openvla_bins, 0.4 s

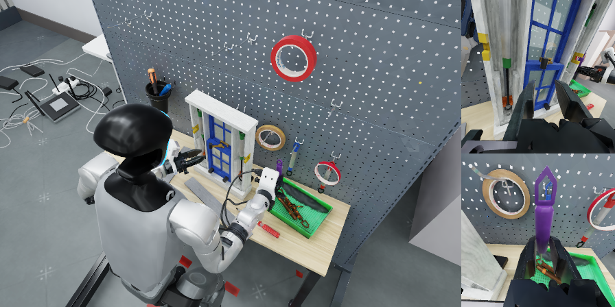R 159 72 1030, 48 -56 67, 87 33 -35, 19. L -103 3 1063, 90 -35 26, 43 56 -71, 31. Camera 1014, 0 -64 -77

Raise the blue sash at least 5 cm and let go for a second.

137 123 127 124 120 138 0 127 124 127 143 133 125 94
